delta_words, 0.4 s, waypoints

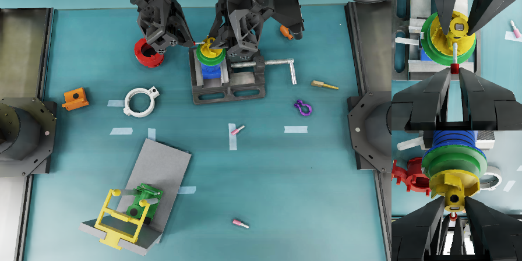R 29 511 317, -51 86 -5, 8 -1 -100, 18. L -25 510 317, 61 78 -16, 9 -27 -96, 7. Camera 673, -2 97 23, 100 2 0

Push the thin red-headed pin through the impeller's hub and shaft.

R right 2 down 7 near 1 tipright 1 close 13 L right 2 up 2 near 2 cw 1 close 7
